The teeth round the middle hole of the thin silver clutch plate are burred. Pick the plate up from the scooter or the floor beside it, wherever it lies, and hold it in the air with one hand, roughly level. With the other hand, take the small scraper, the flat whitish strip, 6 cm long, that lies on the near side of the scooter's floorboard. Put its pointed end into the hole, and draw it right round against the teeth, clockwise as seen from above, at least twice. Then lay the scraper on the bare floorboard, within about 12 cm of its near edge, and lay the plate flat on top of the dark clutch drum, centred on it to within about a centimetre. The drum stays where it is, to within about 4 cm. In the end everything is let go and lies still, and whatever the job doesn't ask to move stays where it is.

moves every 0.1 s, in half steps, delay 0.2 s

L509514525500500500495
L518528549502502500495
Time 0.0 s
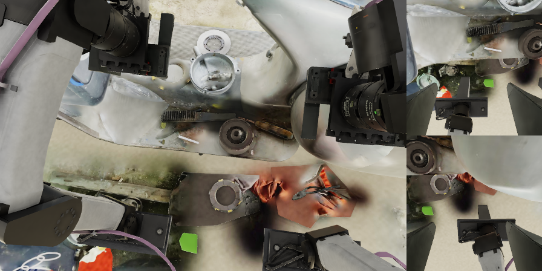C568 R545612297506590544599499488087 L463612326507589544599501484087

L526542568
L518534545
L517532543500504502495
L519528553504504501495
L524536567504504501500
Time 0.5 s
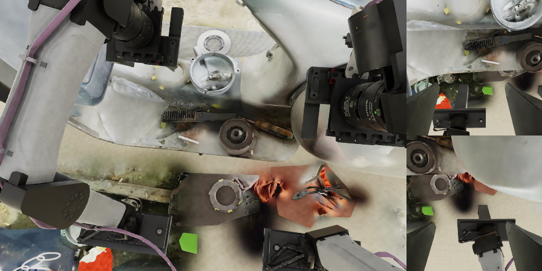C568 R545612297506590544599499488087 L467619337508588546599500483079

L516532546
L516532546499506504495
L519530553503506504495
L525534570505506503500
L517522552503504504500
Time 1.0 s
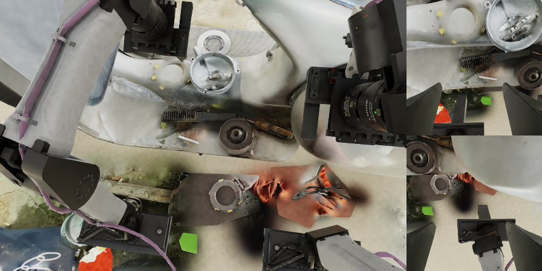C568 R545612297506590544599499488087 L471626347508588546598501482074

L517516554504504501500
L522508567512504500500
L529512580512506500500
L520510555506506501500
L518514558506506501491
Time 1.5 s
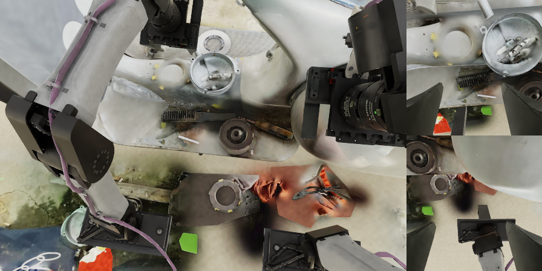C568 R545612297506590544599499488087 L476635359507589546598502481074

L522510567510506500491
L529514582512506500495
L522512557508504500500
L522516559508504500495
L524512567510506500495
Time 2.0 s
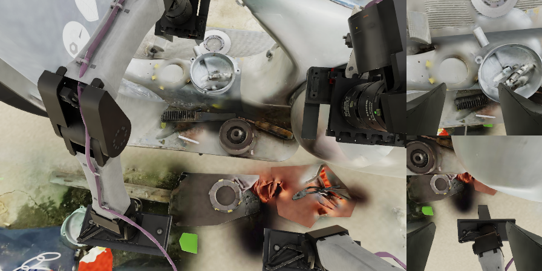C568 R545612297506590544599499488087 L480642370507588546598502479065

L530518584512506500500
L520514559506504501500
L518522556506504501500
L519522561508504500500
L523530571508506500500
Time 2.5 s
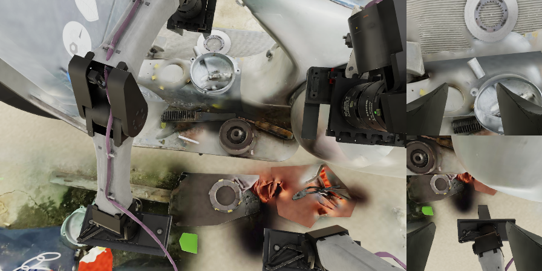C568 R545612297506590544599499488087 L485649382508588548598503478060

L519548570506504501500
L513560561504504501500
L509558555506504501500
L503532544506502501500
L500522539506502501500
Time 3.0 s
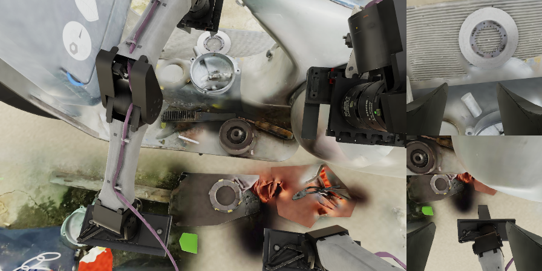C568 R545612297506590544599499488087 L489662392508587548597503477060

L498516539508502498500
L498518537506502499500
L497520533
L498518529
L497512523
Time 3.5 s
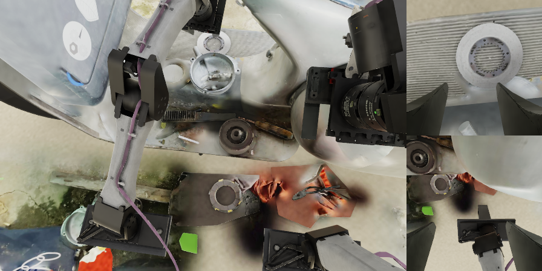C568 R545612297506590544599499488087 L489669397508587549597504477060

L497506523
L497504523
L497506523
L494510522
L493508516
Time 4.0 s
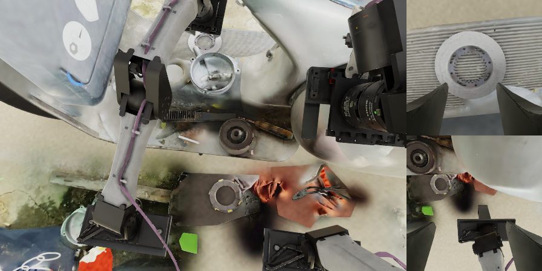C568 R545612297506590544599499488087 L490671400509586550597504477060

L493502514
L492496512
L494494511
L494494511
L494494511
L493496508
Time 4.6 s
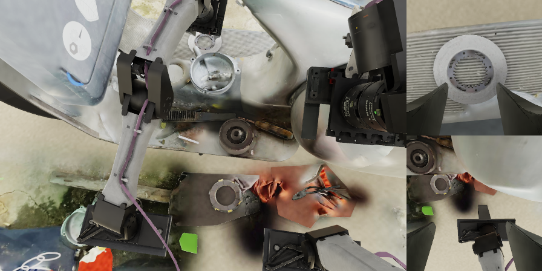C568 R545612297506590544599499488087 L490672401509586550597504477060

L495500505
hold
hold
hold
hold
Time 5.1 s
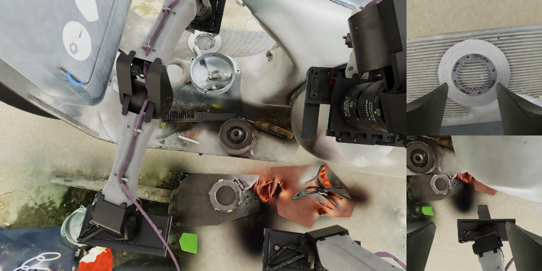C568 R545612297506590544599499488087 L489672402509586551597504476060

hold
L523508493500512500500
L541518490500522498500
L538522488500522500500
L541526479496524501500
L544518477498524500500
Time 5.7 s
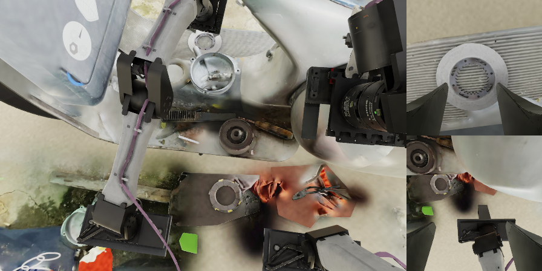C568 R545612297506590544599499488087 L491676402512586550595504470060

L545510482500524498500
L533506481498516498500
L524500487500512498500
L518506488500508500500
L516512489500506500500
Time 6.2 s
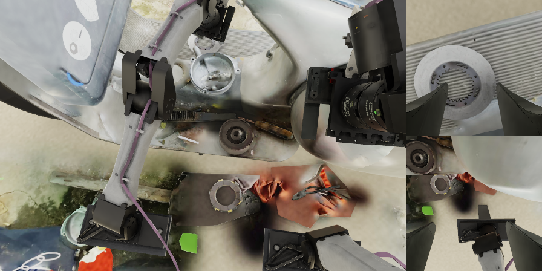C568 R545612297506590544599499488087 L495678401518586548592503461060

L516512487
L514508487
L511512483
L508512482
L508512482
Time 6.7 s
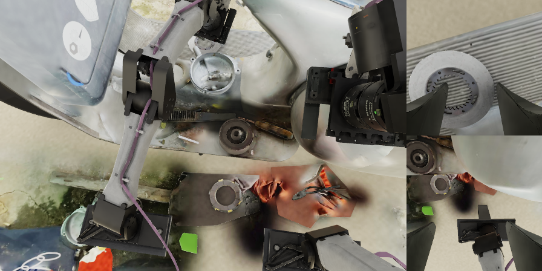C568 R545612297506590544599499488087 L496681402519585549591503460060

L508512480494502501500
L508512480494504501500
L508512480494502501500
L508512482
L508510482
L508510482
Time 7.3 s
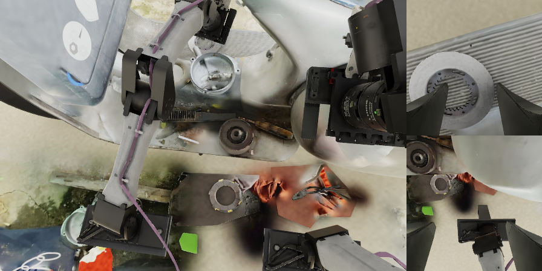C568 R545612297506590544599499488087 L496681401519585550591504459060

L507510484
L506510489
L505508493
L503508495
L503508495
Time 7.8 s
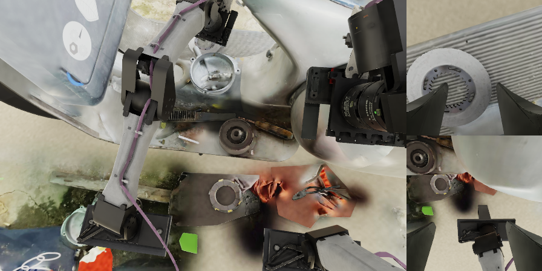C568 R545612297506590544599499488087 L497681400519585549591504458060

L504508497
L504506497
L504506497
L504506497
L504508497
L504506497
L504506497
L504506497
L504506497
L504508497498500498488
L504506497498500498488
L504506497498502498486
L504506497500502498492
L504506499500502498488
L502508498498502500492
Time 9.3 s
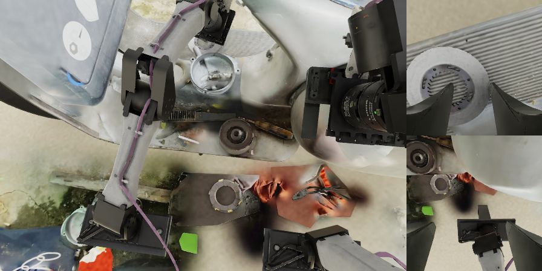C568 R545612297506590544599499488087 L497681400519585549591503459043

L502506500498502500487
L502506502500502500491
L503506504502502500481
L500506502500502502481
L500494502500502502469
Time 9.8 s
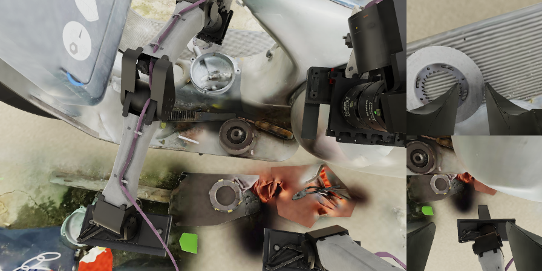C568 R545612297506590544599499488087 L497681399519586548591503459032

L500482502500500502469
L503470505502500500469
L502460512
L498460519508500498490
L497460523512498498490
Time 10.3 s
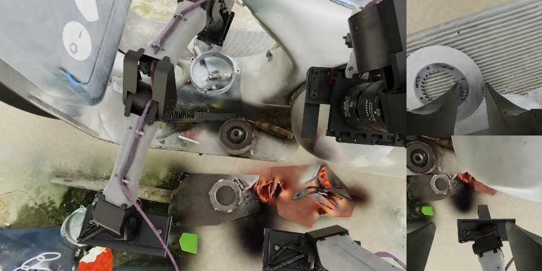C568 R545612297506590544599499488087 L498681396519588543590502457032

L495462526514498499490
L495462526512498500490
L495462526512498500490
L495462527514498499490
L495464524514498499490
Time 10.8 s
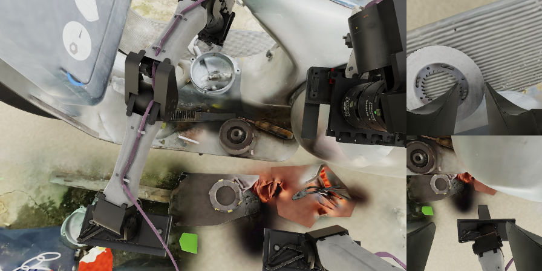C568 R545612297506590544599499488087 L498680396519589542590501457032

L492464522512498500490
L491468514508498500490
L492470510508498500490
L493478508506498501490
L495482503
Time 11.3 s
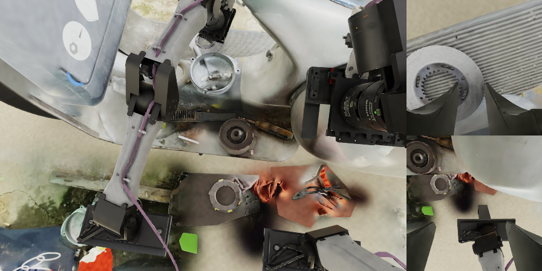C568 R545612297506590544599499488087 L499679398521587545590501457032

L494482499
L496484499
L496484499
L498484500
L500490500
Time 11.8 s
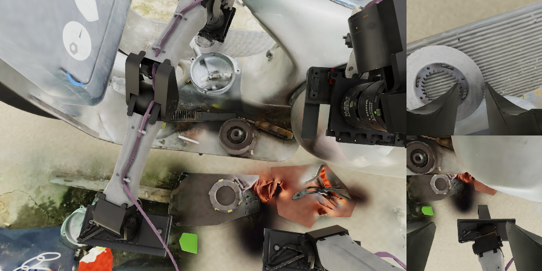C568 R545612297506590544599499488087 L499678399520586546591502458032

L500496500
hold
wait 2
R491506504509488492500 L496472503505500497490
R483512506516478487500 L493446504509500496490
R479514506522470479492 L491424506515500493490
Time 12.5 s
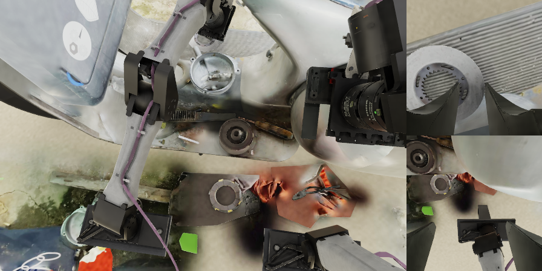C568 R544612297506589544599499489087 L498677398520586547591502458032

R484510503525468474492 L488412509517500492490
R487510505527470472492 L473420499513498493490
R488512509526470470500 L461434490507494494490
R488510511526474470493 L450450476499490496490
R490510510526476470495 L446456466495486497490
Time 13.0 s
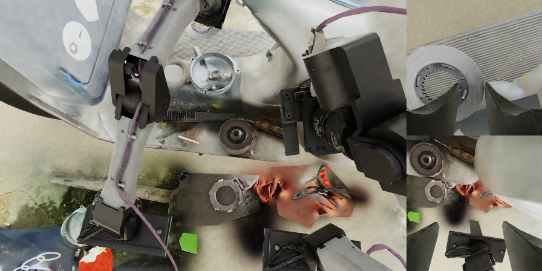C568 R536617298502581559598488513077 L496659398523580555591503459032

R498504509521484475500 L457470472493488497490
R496502509523484475500 L463478459491484498490
R488502513528480476500 L464486446492482500490
R492502510522484479500 L470496453490482500490
R496504511522486477492 L477494450494480499490
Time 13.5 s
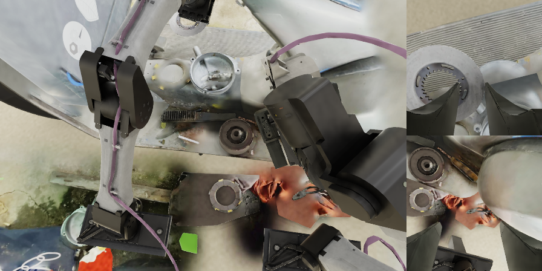C568 R530620299500572570592472528072 L487649389519582555594502465032

R491504514524484477492 L485502436492480500490
R490504510522484479495 L487510437492480500490
R491502508522484477495 L495506438494480499490
R488502509524482477495 L502508430494480499490
R489502508524484479500 L502512432494482499490
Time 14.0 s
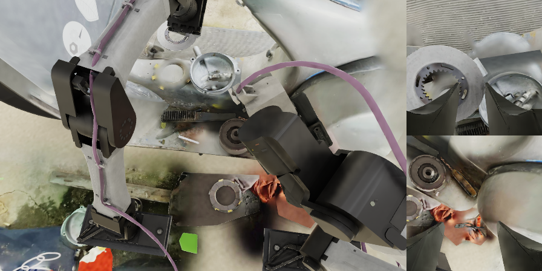C568 R525624300497563578583458537063 L482646376512584553597502475032

R489504506524484477495 L500510431494480499490
R489504504526484476495 L498512429494478499490
R490502502522486477500 L499514435494480499490
R489502498523486475500 L500514431492480500490
R485500495526484476500 L499516425490478500490
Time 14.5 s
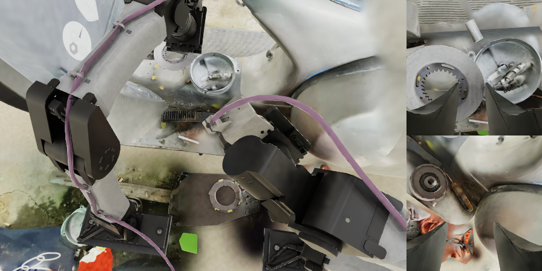C568 R519627300491553584571444542056 L482644360507585552599501484032

R489500494524486479500 L500518431490478500490
R490500490526486478493 L508516431491478498490
R485500485528484478493 L516514427491476496490
R489500486524486479500 L516516438489478498490
R490500484526488478500 L527514441491478494490
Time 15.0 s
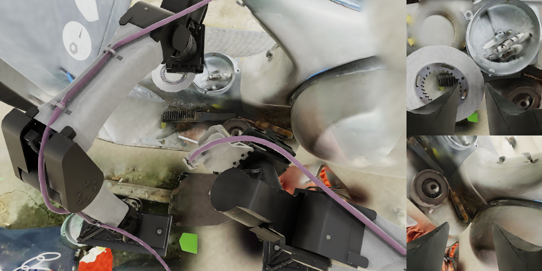C568 R513630297483542589558431544050 L482643344504587549600499494032

R485498479528486478500 L533516442492476491490
R488498482527488480500 L532518446490478492490
R488500482526490478500 L536514446492476489490
R485504479528488478500 L539512443492474489490
R488504480524490479500 L534516448490478492490
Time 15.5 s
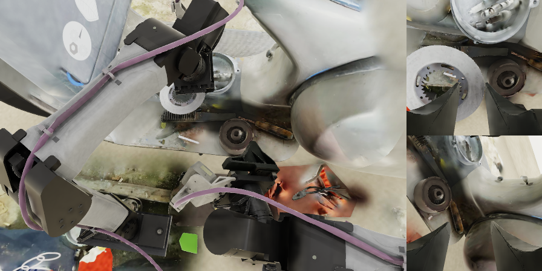C568 R506633292473531591542418540049 L489641330505588546600492504032

R489508486523490475500 L537514450492476489490
R486510491523492475500 L535516450490476492490
R484512491523490473500 L536516448490478492490
R495510495517496474500 L524516470493482495490
R498506500516496476500 L520518477493482497490
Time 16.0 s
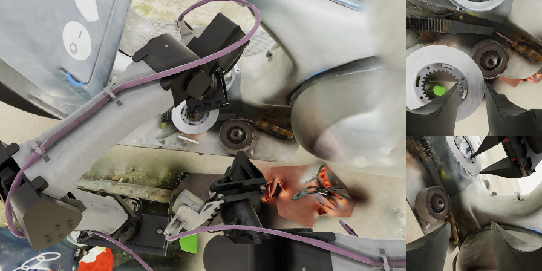C568 R501636288466522591532411534049 L497639319508590544598485512032

R495506503512498481500 L516518478494484499490
R494506501510498481500 L517518474494486499490
R496508501511498483500 L516516478494488499490
R496506501510498488500 L513518483494488501490
R498506502507498486500 L511520485495490503490
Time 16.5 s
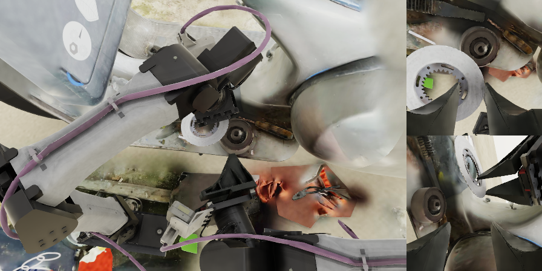C568 R499639288465521591520406529049 L500638314510590543596481519031

R496504501508498488500 L512520487496490503490
R496506501506498489500 L512518487496490503490
R496508501506498489500 L510518488496490503490
R498506500505500493500 L505520493495492503490
L504520497495494505490
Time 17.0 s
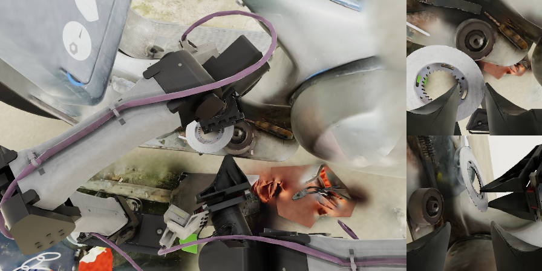C568 R498641289465519591513404525049 L503638311510590543595479522031

L502520498495496507490
L502522500495496507490
L502520502497496505490
L502520502497496505490
L502520502497498507490
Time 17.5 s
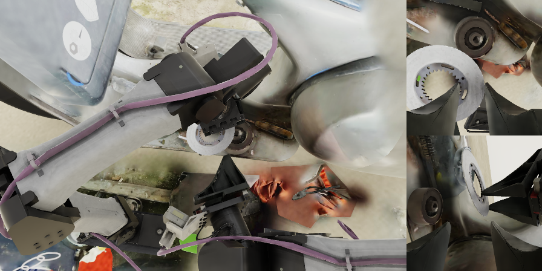C568 R497641289464519591511404525049 L503638310510590542595478524031

L502520502497498507490
L502518502497500505490
L500512500
L500506500
hold
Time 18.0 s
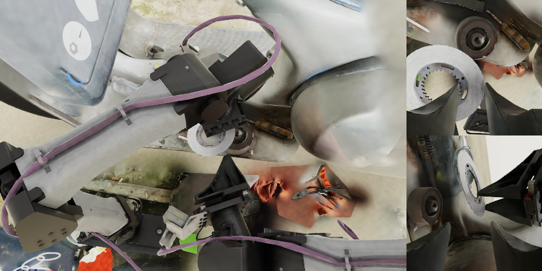C568 R498641289465519592511404524049 L503640310507591541595481525031

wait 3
R497502505507496486492
R496504509515494472492
R497508513522492457489
R495510515524492448493
R496508519522492448489
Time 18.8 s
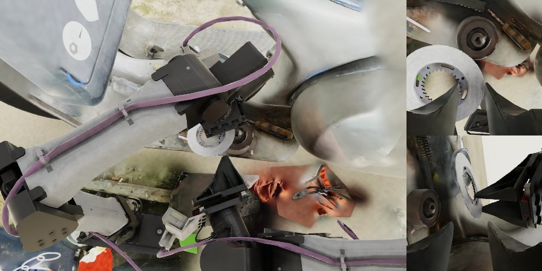C568 R496641289464515592506402519039 L503640310507591541595481525031

R494508522519492453492
R492504518513492465500
R489504517507492474491
R488504519503494485491
R488504519502494491495
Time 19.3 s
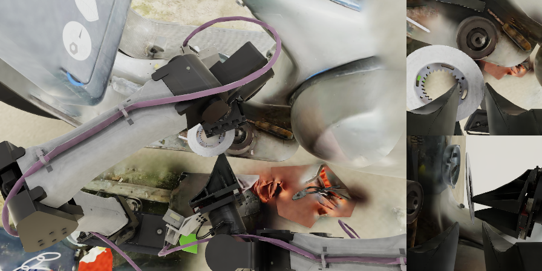C568 R496643292465513593482402507025 L503640310507591541595481525031

R486506519501494494500
R487506517500494492500
R490506512499494494500
R491502508499494496500
R493502506
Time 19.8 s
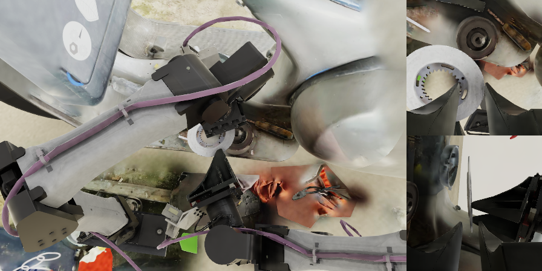C568 R495644295465513593479402506020 L503640310507591541595481525031

R493502506
R495502505
R495502505
R495502503
hold
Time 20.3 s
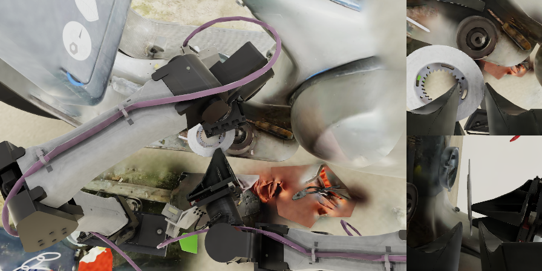C568 R495644296464513592478403505020 L503640310508591541595481525031

hold
hold
hold
hold
R500498500500502502480
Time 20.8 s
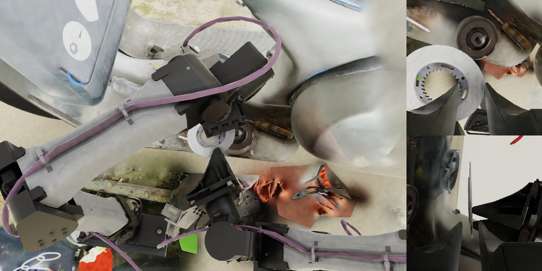C568 R494644296463514592478403506020 L503640310508591541595481525031

R502498500500502502480
R502498500500502502494
R502496500
R502496500
R502496500
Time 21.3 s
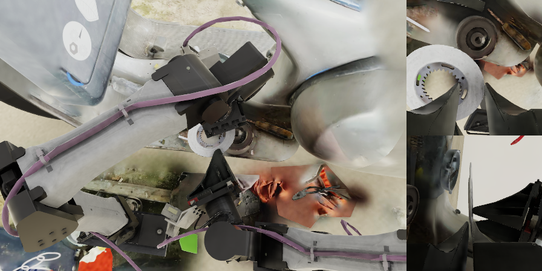C568 R494644296463514592478403506004 L503640310508591541595481525031

R502496500 L500500500500500502517
R502496500 L500500500500500502517
R502496500 L500500500500500500515
L498498500
L498496500
L500498500
hold
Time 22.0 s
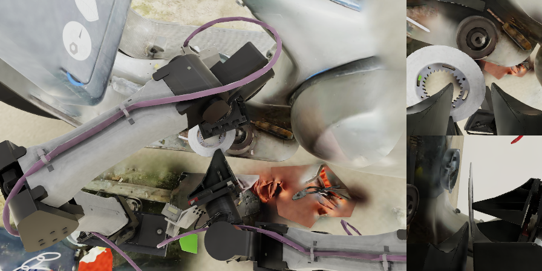C568 R495644296464514592478403506004 L503641310507591541595481525047

L493484504498496500500
L485470507498494500500
R504504491499502504497 L475470515493484495500
R511510483499504506497 L465478528490474492500
R516516476498506509497 L452496533484464491492
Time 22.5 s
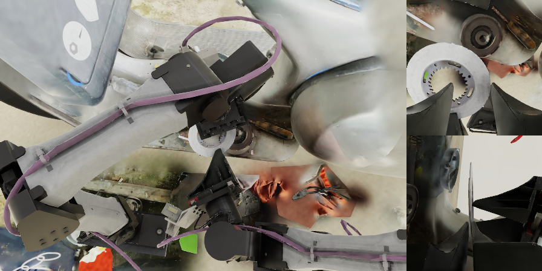C568 R495644296464513592479402506004 L501639310505592539595484527047

R519524474498506509497 L450502533481460488492
R523528473498508509497 L451514529479456486490
R525530474499510506497 L452526524477456488495
R525530474500510508497 L457552511473456489494
R528530476500510508497 L462572502471454490500
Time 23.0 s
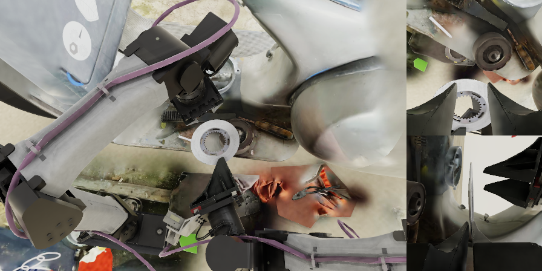C568 R497646290465511593486401507004 L489640319500595530584484552035

R523522483499508504497 L481556498480466492500
R521522485499510504497 L487556497482468492500
R521522481499508506497 L487564499481464490500
R515518483500506508497 L483560497482466493500
R512512491499506506497 L485562495480466494495
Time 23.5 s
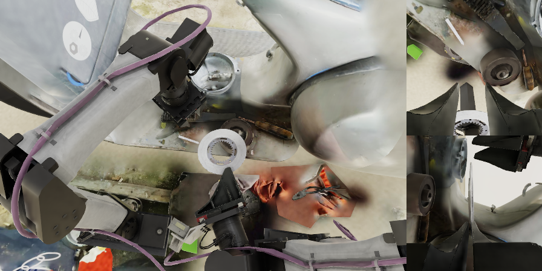C568 R500650286469511594489401508004 L482652320498599517570490570032

R510510498 L487560497482466492495
R506506499 L485560495482466493500
R504506497 L491542494487474495500
R504504497 L495532497489478494500
L494530499491478494500
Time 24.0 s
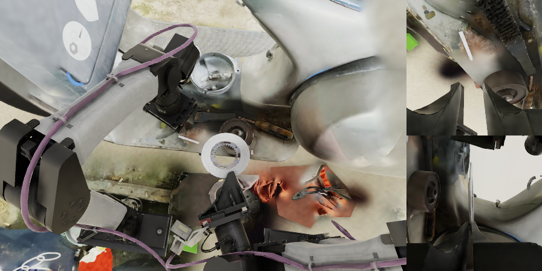C568 R501651286471510595493401509004 L479664320497600506557497582028

L491534498489480496500
L493530495489482496500
L495526497491482496500
L495522497491484496500
L495522497491484496500
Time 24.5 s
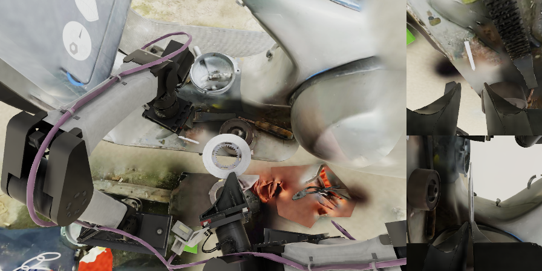C568 R501651285471510595493401508004 L477669320499600501549499587028

L496522499493484497500
L497520496493486497500
L497514496493488497500
L500510498495490497500
L500508498495492497500
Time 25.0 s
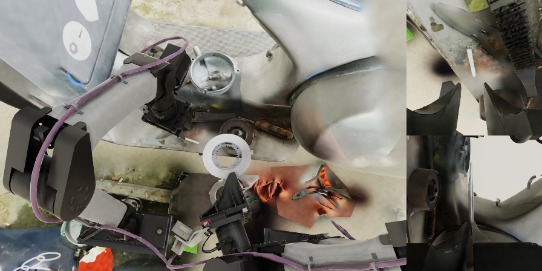C568 R501651285471510595492401508004 L476672320499600499545501589028

L500508498496492499500
L500508498496492499500
L500506498498492498500
L500504498498494498500
hold
